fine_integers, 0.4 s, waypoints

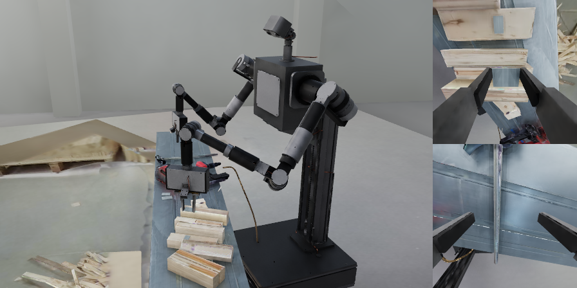R 403 -416 93, 3 1 -100, 0 -100 -1, 82. L 581 355 118, 0 0 -100, 83 -56 -1, 34. Camera 955 1676 872, -32 -88 -34, -94 34 0
40327,-41565,9308,-31265,-61,-430,8190,58140,35496,11837,-27743,-14645,51,3433

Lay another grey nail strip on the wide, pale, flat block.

40513,-41446,9507,-31259,-72,-460,8107,57561,44520,8286,-27569,-14952,74,2310
